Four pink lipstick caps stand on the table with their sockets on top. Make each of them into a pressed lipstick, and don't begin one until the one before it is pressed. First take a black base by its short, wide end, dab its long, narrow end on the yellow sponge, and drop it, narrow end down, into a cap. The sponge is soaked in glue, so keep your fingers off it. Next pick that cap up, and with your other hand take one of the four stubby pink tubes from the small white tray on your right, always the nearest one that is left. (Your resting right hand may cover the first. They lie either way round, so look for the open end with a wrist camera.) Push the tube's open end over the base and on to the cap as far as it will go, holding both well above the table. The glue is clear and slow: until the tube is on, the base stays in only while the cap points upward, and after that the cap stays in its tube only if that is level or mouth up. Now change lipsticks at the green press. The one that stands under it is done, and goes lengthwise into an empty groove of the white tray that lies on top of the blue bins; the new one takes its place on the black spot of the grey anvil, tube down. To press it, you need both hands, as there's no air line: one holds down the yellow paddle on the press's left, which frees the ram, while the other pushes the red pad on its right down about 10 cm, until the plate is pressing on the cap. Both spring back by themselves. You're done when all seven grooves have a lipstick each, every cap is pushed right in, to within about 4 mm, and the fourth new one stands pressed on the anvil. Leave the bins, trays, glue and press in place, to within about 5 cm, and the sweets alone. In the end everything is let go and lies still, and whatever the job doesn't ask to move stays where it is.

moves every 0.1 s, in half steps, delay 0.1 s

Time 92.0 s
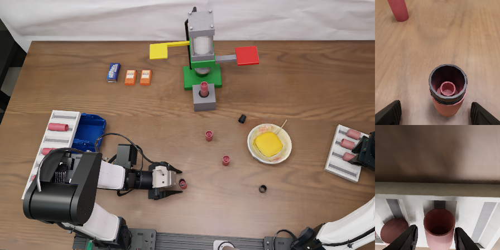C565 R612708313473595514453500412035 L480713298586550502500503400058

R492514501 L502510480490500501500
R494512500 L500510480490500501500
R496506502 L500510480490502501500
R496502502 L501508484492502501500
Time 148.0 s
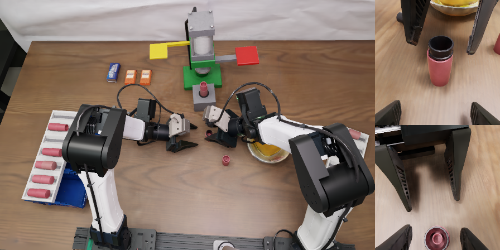C565 R501701337427566518525501597045 L494711336592540499500499400058

R560418501511502493500
R604434502504506480500
R639456509503508466489
R654466518506506455489
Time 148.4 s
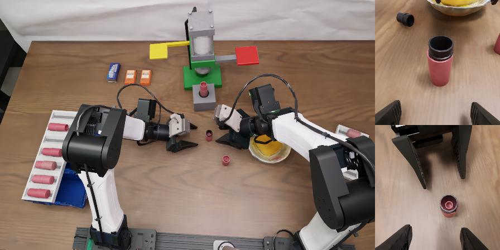C565 R512695332432572514528508596043 L494711336592540499500499400058

R666476519508504447495
R672482518507502443500
R678486514505502439500
R681490509501502438500
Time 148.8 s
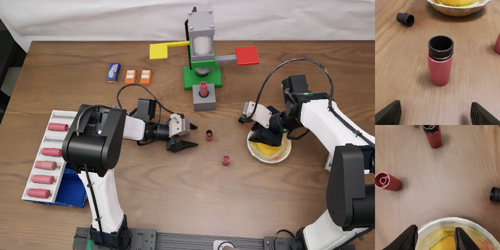C565 R537693331451587509535510593035 L494711336592540499500499400058

R687496505495502436500
R691502501491502435500
R694508494485502435500
R696510486481504433500
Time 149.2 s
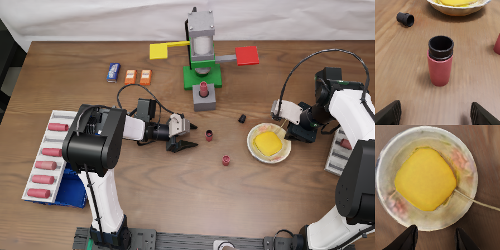C565 R564693330477597506541504591035 L494711336592540499500499400058

R695506484479504434500
R697502482477504434500
R685504481477504438500
R673508478477504440500
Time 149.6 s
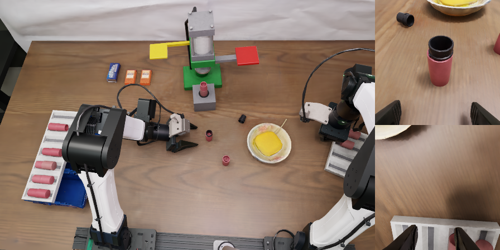C565 R592696328505600496546501589035 L494711336592540499500499400058

R623522484482502455500
R580532494489500469500
R546520498492500479500
R527510492493500487500
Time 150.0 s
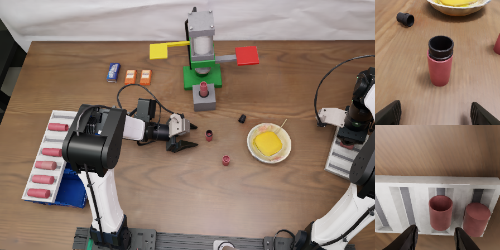C565 R608701327522597489547499588035 L494711336592540499500499400058

R521506488493500491500
R517504491495500492500
R517504491495500492500
R515504491495500492500
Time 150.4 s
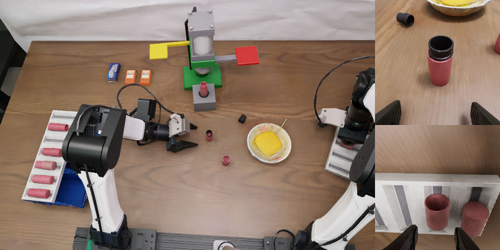C565 R609701327524596488547499588035 L494711336592540499500499400058

R515504489495500492500
R513504489496502494500
R509502493
R506500498
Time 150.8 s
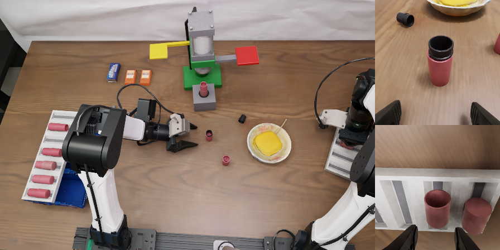C565 R610702326526596487547499588035 L494711336592540499500499400058

hold
hold
hold
hold
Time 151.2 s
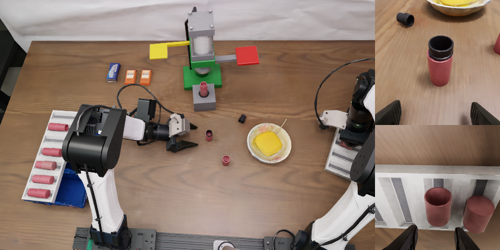C565 R611702325527595486547500588035 L494711336592540499500499400058

R498506502500498500500 L514500501
R496514504 L526498502502500498500
R494524504500496500500 L542498501502502498500
R494532500 L552504494
R492534497 L548512492494498500500
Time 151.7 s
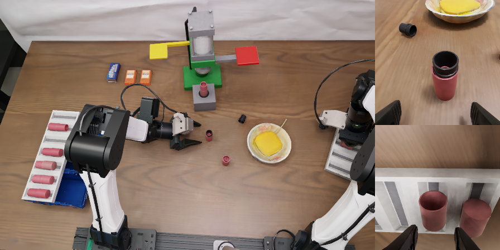C565 R611704326528595487547498588035 L498709337593538500499504400058

R492532497 L540520493492496503500
R492526499 L519534488484496505500
R492518499 L507544485481496508500
R494512498 L499546488485496507500
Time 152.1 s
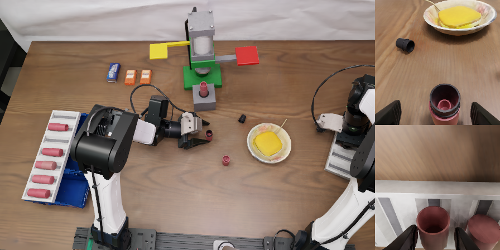C565 R611709326527595487547499588035 L504708337593537500498505400058

R494506498 L499542490487498507500
R494504500 L501536490489498507500
R494504500 L501532490490498505500
R494504500 L501530492492498505500
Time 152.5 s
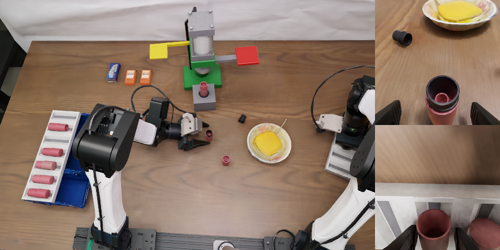C565 R611709326527595487547499588035 L504710336593538500499502400058

R494504500 L501530492492500505500
R496504500 L501530490492500505500
R498504498 L502524494494500504500
R498504498 L502512496
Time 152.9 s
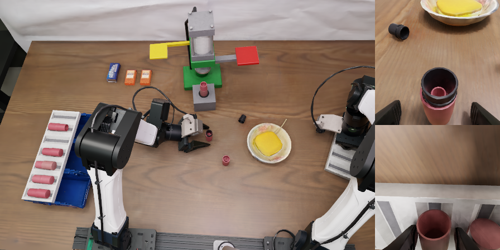C565 R611709326527595487546499589035 L504712336592539499499499400058

R498504498 L500506500
R498504498
R498504498
R498504498
R498502498
R496504498
R496504498
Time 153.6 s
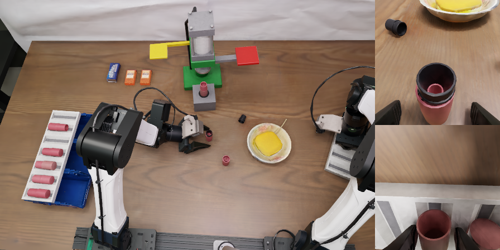C565 R611709326528595487546499589035 L504713335592540499499498400058

R498504498
R498502498
R498504498
R498504498500500502484 L500500502502500500460
R498504498500500502484 L500500502502500500460
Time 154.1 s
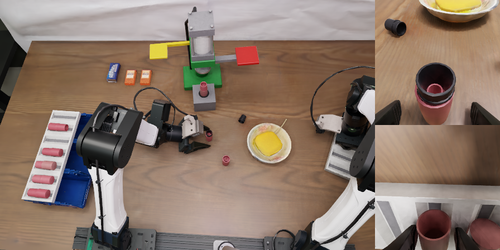C565 R611709326529595487546499589031 L504713335592539498499498400048

R496502498500500502492 L500500504502498500479
R496502498500500504495 L500500504502498500494
R496502498500500504495 L498500504502498502494
R496502500500500504495 L498500502500498502494
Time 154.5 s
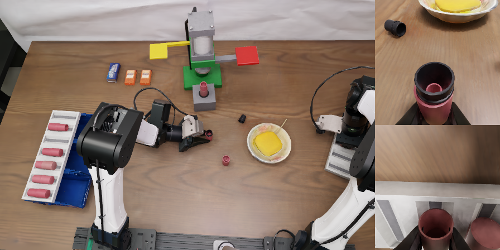C565 R611709326529595486545499589025 L504713335592539498499498400023

R496502498500500504505 L498500502500498502504
R496502500
R496502500
R496502500
R496490504504500502500 L500486504504500500500
R499476510508500499500 L503472510510500497500
R501458514514500497500 L505450514516500495500
R503438518520500494500 L509430517523500492500
R489420519528508498500 L519410509535506485500
R482406520536518501500 L528400494543512481500
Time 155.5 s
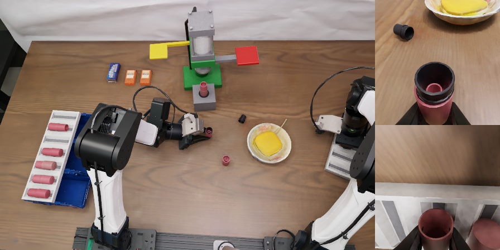C565 R610708325528595488545498589025 L504710338592539503501505400023

R455402510545536512500 L538404471548520476500
R429408496548550526500 L543406458554524474500
R407416487545560538500 L544408450554528472500
R397420490544566547500 L542408444554530472500
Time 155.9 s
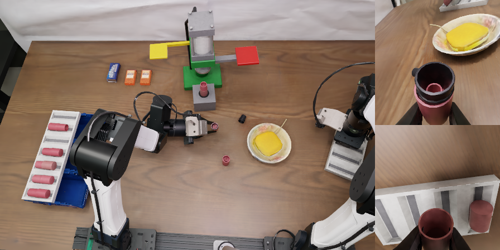C565 R603698324518598502559488580025 L510698338596528508498534406023

R391428491539570555500 L541406442556532473500
R385432489535570559500 L541408440558532473500
R381436490525568566500 L541408440560532473500
R379438488520568569500 L539412441560532475500
